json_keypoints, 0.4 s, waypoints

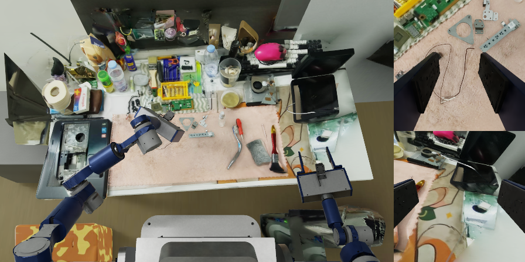R 386 -395 137, 93 1 -37, 11 -96 26, 86. L 503 111 107, 31 -23 -92, -57 -82 1, 43. Camera 57 19 1264, 35 0 -94, 0 -100 0
{"right": {"points": [274.5, -395.3, 182.0, 380.0, -343.9, 123.4, 391.7, -445.5, 151.1]}, "left": {"points": [466.2, 138.1, 217.9, 485.3, 85.1, 107.3, 521.3, 136.9, 106.7]}}

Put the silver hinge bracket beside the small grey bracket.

{"right": {"points": [274.5, -395.0, 181.9, 380.0, -343.6, 123.3, 391.7, -445.2, 151.0]}, "left": {"points": [461.8, 142.3, 219.1, 481.5, 90.6, 108.2, 516.7, 141.4, 107.9]}}
